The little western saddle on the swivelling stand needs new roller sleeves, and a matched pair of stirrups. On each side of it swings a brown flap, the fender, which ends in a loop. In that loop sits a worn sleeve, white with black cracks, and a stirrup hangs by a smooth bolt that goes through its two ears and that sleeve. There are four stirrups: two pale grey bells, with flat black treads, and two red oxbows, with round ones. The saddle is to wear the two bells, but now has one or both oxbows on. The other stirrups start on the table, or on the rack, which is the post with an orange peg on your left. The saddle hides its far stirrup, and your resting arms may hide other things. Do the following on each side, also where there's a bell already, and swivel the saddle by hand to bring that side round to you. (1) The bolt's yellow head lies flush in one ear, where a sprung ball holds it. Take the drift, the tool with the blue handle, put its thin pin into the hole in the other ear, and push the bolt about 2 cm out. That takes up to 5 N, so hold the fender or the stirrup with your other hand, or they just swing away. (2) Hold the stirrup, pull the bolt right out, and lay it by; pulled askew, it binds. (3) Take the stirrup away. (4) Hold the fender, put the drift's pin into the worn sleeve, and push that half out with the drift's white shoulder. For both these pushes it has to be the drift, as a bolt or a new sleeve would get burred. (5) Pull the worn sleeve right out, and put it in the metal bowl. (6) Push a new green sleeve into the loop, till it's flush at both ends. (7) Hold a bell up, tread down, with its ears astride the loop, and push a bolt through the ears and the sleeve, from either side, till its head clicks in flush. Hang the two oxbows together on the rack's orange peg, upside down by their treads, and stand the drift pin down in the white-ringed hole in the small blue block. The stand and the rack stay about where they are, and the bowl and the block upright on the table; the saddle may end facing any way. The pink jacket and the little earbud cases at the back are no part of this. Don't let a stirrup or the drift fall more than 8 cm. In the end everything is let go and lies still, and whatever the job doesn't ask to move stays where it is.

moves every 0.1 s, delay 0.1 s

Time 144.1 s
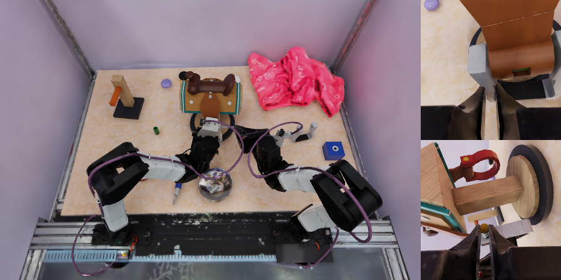C561 R520706378472525593502597474011 L486718379500528596597523493009

R488500502
R488500502
R488499502
R486499502
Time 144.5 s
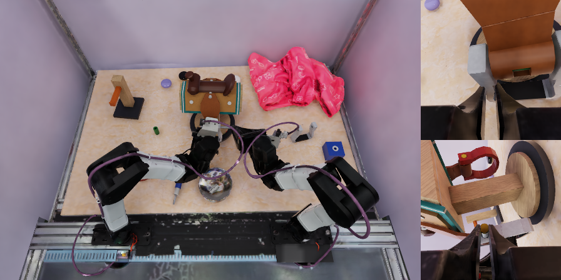C561 R517706378473526593502596474011 L486718379500528596597523493009

R485499502
R483500501
R481499501 L502500500
R480499500 L503500500
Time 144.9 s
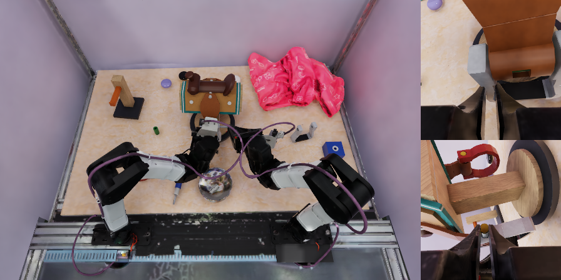C561 R513706379474526593502596474011 L485718380499528596597523494009

R481499500 L502500500
R486499500 L502500500
R490499499 L502500500
R493499499 L502500500
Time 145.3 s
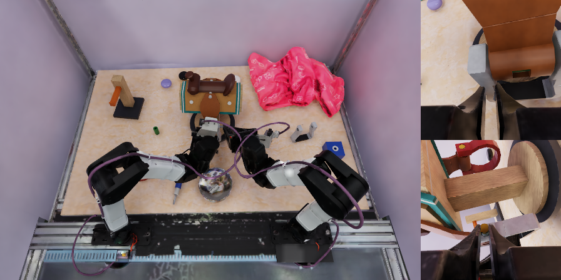C561 R510706379474526593503596474011 L485718380499528596597523494009

R493499499 L502500500
R493499499 L502500500
R493499499
R494499499
R495499499
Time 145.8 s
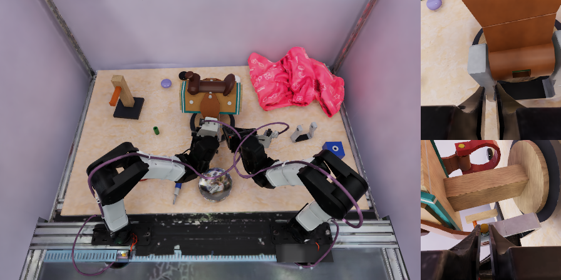C561 R510706379474526593502596474011 L486718380499528596597523494009

R496499499
R497499499
R498499499
R498499499
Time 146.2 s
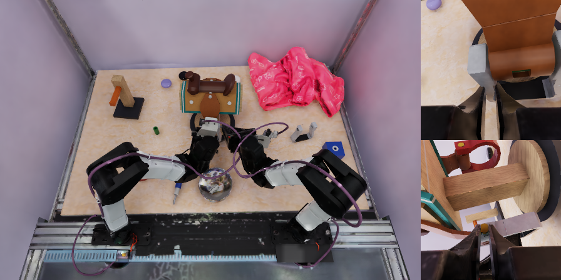C561 R509706379474526593502596474011 L486718380499528596597523494009

R499499499
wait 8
R500499499500499501514
R500499499500499501511
R501499499500499501510
R506502501
